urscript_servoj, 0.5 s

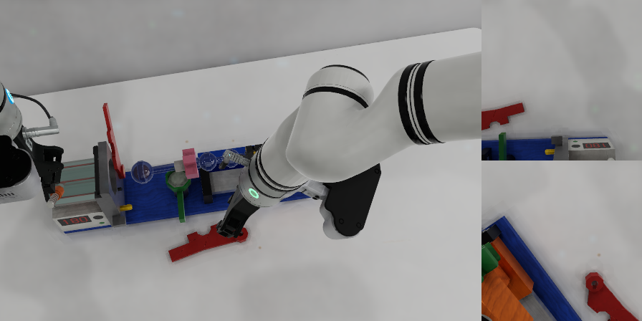R joints 93 97 2 63 109 -33 5, 380 28 98, 16 25 -95, -86 52 0, 34. L joints -61 -88 -85 -55 126 -106 -200, 413 255 195, 1 1 -100, -1 100 1, 17. Camera 110 55 785, 45 -7 -89, -15 -99 0
servoj([1.6189, 1.6920, 0.0331, 1.0927, 1.9096, -0.5734, 0.0863]) # right
rq_move(117) # right
servoj([-1.0622, -1.5345, -1.4786, -0.9641, 2.2065, -1.8430, -3.4928]) # left
rq_move(184) # left

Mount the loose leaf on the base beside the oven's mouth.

servoj([1.6088, 1.7364, 0.0684, 0.9809, 1.9566, -0.6581, 0.0118]) # right
rq_move(180) # left
